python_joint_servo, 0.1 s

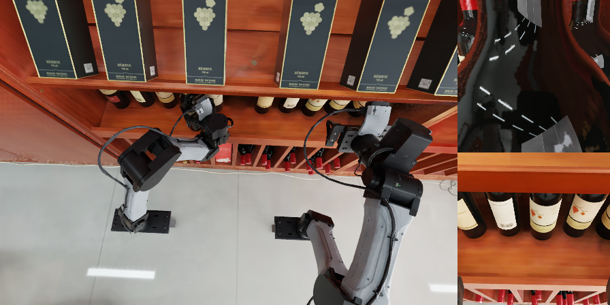R joints -17 52 65 -48 -16 -10, 277 -338 305, 84 3 -55, 3 -100 -1, 98. L joints -44 121 60 60 -86 -1, 417 137 160, 74 67 0, 67 -74 0, 77. Camera -10 -14 837, 33 0 -94, 5 -100 1
right.servo_j([-0.305, 0.901, 1.127, -0.830, -0.283, -0.180])
right.gripper.move(0.098)
left.servo_j([-0.760, 2.107, 1.050, 1.042, -1.494, -0.019])
left.gripper.move(0.077)

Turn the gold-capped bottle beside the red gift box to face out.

left.servo_j([-0.760, 2.103, 1.045, 1.045, -1.486, -0.019])
left.gripper.move(0.050)
